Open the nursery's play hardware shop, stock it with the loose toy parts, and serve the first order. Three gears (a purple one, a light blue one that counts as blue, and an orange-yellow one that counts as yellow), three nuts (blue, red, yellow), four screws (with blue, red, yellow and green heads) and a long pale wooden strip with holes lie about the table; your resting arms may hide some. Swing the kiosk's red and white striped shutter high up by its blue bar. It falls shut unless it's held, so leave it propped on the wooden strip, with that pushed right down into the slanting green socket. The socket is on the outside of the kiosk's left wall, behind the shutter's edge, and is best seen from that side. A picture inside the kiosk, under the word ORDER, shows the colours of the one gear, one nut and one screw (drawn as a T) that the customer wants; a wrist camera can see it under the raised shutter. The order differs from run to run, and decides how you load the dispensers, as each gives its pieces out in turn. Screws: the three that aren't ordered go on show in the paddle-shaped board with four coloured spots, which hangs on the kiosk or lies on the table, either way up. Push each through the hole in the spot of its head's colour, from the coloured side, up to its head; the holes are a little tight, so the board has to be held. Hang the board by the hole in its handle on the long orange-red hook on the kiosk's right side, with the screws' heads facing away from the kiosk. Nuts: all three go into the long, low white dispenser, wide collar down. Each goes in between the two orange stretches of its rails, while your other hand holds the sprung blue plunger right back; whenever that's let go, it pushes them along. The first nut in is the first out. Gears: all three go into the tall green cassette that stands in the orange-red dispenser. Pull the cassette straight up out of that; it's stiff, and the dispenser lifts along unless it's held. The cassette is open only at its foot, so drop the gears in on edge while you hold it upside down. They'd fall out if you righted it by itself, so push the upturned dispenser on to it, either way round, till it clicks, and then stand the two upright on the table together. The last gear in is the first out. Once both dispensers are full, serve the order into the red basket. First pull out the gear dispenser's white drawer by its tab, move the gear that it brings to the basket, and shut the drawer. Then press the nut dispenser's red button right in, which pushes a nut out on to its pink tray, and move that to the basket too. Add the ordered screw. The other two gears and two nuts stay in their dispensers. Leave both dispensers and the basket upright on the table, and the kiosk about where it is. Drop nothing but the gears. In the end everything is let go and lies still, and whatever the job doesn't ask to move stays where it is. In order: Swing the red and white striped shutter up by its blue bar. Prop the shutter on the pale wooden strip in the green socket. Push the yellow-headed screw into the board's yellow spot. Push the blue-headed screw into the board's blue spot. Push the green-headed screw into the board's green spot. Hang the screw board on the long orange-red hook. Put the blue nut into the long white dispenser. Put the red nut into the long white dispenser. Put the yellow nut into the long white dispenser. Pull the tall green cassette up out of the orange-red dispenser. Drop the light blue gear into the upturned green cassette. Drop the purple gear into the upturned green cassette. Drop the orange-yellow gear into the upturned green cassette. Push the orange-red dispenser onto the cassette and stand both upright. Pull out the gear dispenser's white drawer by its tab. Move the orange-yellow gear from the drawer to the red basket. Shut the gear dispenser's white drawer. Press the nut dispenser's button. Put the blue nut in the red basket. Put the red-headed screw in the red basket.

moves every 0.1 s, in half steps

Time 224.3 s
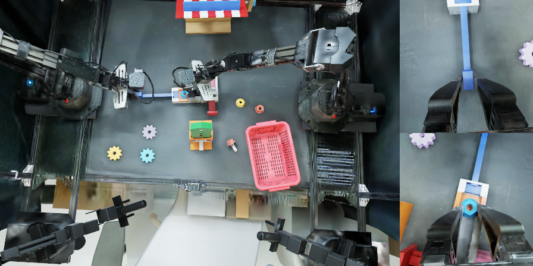C580 R480751335434573482472499596021 L437751333545590500502499400016

R498496497 L497502500
R498496497 L494504499
R498496497 L497502500
R496496498 L497504500
R498496497 L497504500
R496494498 L494504499
R498496497 L497504500
R496494495 L494504499
R498496497 L496504498
R498496497 L497504500
R498496497500498500514 L497502500
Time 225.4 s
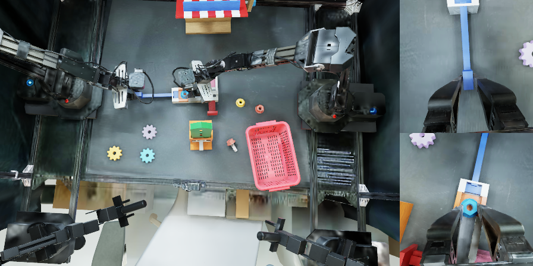C580 R480751335435573482472499596022 L437751333545590500502499400016

R496494498500498500511 L496502498
R496494498501498502507 L497502500
R495496494 L497504500
R497496492 L494504499
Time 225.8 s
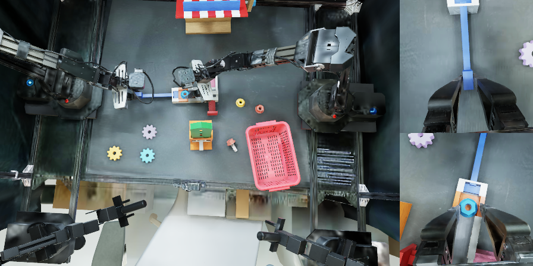C580 R480751336435574482472499596031 L437751332545590500502499400016

R498496494 L497502500
R498496494 L497504500
R498496494 L497504500
R498498494 L496504501
R496496495 L497504500
R496488495 L496504498
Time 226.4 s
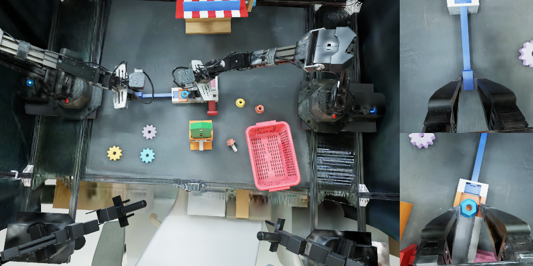C580 R480751335435573482472499596031 L437751332545590500502499400016

R499482496 L497502500
R496468495 L497504500
R497454500 L494504499
R494454499 L502504499
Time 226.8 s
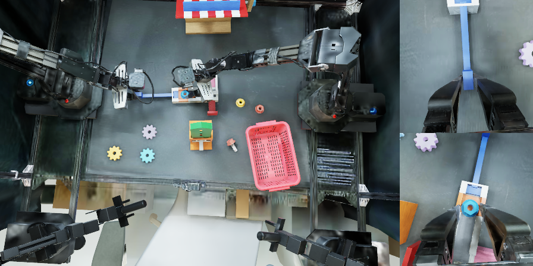C580 R480747335435574481472499596031 L437751332545590500502499400016

R496464501 L507504500
R512474503503492500500 L523504501
R528480504504486499500 L534504500
R564478506506474495500 L544504500
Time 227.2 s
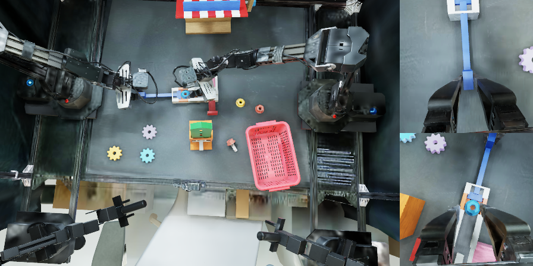C580 R483743333437574478464497593031 L441751333545590500502499400016

R594482511510464490500 L553504501
R621480514512456489506 L550504501
R636482507512450489506 L547504500500498503490
R646486500509450489506 L534506500
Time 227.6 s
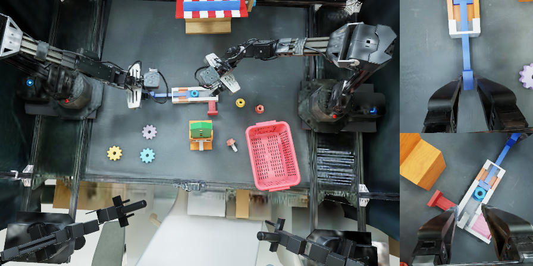C580 R502738333449579467438493578036 L450751333544590500502499400016

R649490494505450486500 L526506501
R642500491502448486500 L513506501
R637512487501448487500 L504506499
R624526484495444489500 L492506499
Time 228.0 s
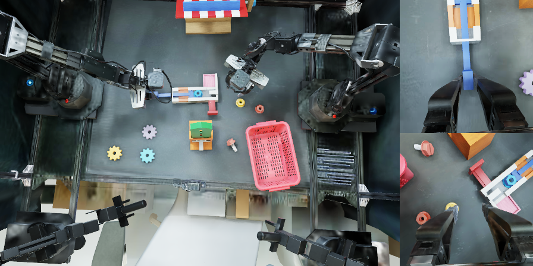C580 R525737331467583455415494552038 L452751333544590500502499400016

R612536481492440489500 L482506499
R604538479484438492505 L460504499
R600540477480436492505 L442504498
R588540475477446492500 L430506499
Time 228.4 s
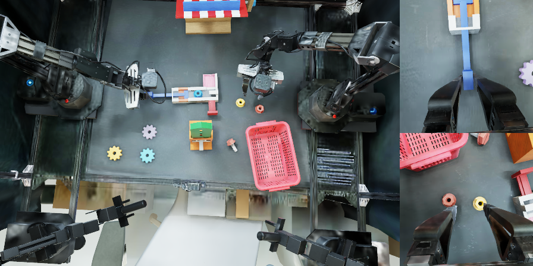C580 R542742327489580441401497514043 L446751333544590500502499400016

R576538475475456493500 L427508498
R555540477481472494500 L443506499
R540540481486484495500 L459506498
R524534485493494493500 L474506499
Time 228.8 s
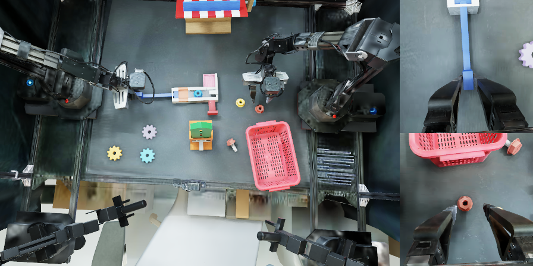C580 R549747324500575434400497496043 L438751332544590500502499400016

R516530488495500494500 L487504499
R513520491495502494500 L492506499
R513514491495500494500 L493506500
R513510491495500494500 L493506500
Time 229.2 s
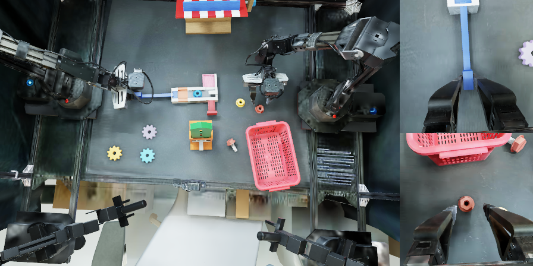C580 R549749324501575433400498497043 L437751332545590500502499400016

R513508493495500494500 L493506500
R511508492496500495500 L493504500
R511508492495500494500 L493506500
R511508492496500495500 L493506500
R511508492494500495500 L493506500
R511508492495500494500 L493506500
R511508492495500494500 L493506500
R511508492496500495500 L493506500
R513508493496500495500 L493506500
R513506493496500495500 L493506500
R511506492496500495500 L493506500
R511506492495500494500 L493506500
R513506493496500495500 L493506500
R513506493495500494500 L493506500
R513506493496500495500 L493506500
R510506493496500495500 L493506500
R510506493496500495500 L494506499
R510506493496500495500 L493504500
R510506493496500495500 L493506500
R510506493496500495500 L493506500
R510506493496500495500 L493506500
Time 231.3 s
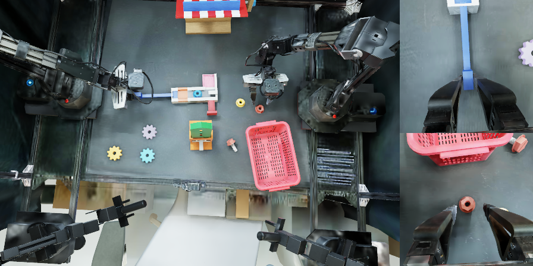C580 R550750323501574433400499497043 L437751332545589500503499400016

R510504493 L493506500
R505502496 L494504499
R503502498 L493506500
R503502498 L493506500
L493506500
L493506500
R503502498 L493506500
L493506500
L493506500
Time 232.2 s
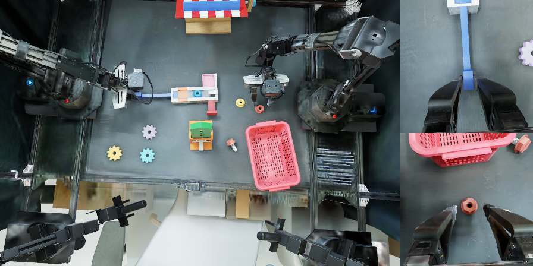C580 R551750323502573432400500497043 L437751332545589500503499400016

L493506500
L494504499
L493506500
L493506500
L493506500
L493506500
L493506500
R500506500 L493506500
R500514497 L493506500
R498524494 L493506500
R499534491 L494504499
R499530491 L493506500
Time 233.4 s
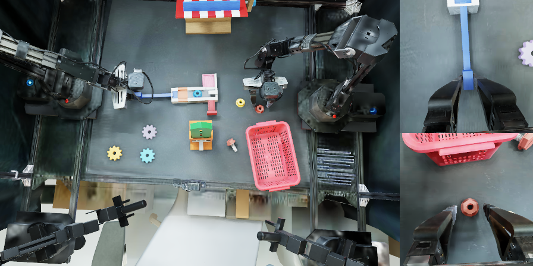C580 R551754321502573432400500497043 L437751332545589500503499400016

R500522493 L494504499
R499512496 L493506500
R499506498 L493506500
L494504499
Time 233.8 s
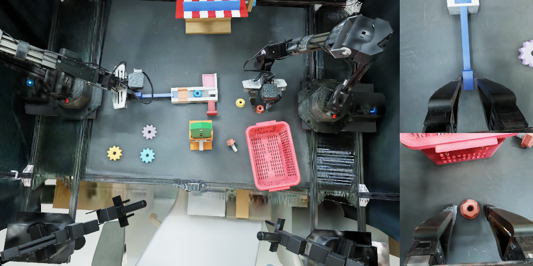C580 R550756321502573432400500497043 L437751332545589500503499400016

L494504499
R502500499 L493506500
R502496496 L493506500
R500496497500498500470 L494504499
R499496498500500500470 L493506500
R498496501501500502482 L496504501
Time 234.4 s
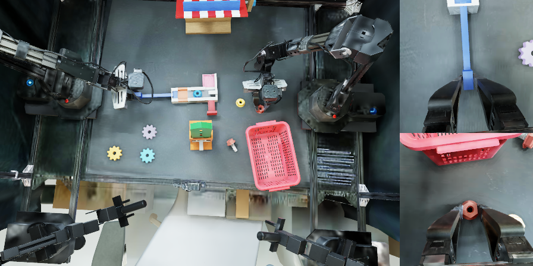C580 R551756320503573432400501497021 L437751332545589500503499400016

R498498501500500500492 L493506500
R498498501500500500492 L496504501
R498498501501500502492 L494504499
L493506500
L493506500
L493506500
R498496501 L493506500
L493506500
L493506500
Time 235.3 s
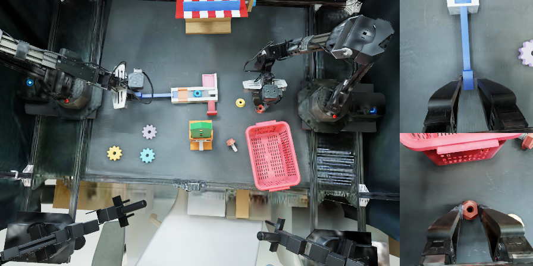C580 R551756320502573432400500497021 L437751332545589500503499400016

R498490501 L494504499
R500482500 L494504499
R492464503502502499490 L493506500
R487450507503506498490 L493506500
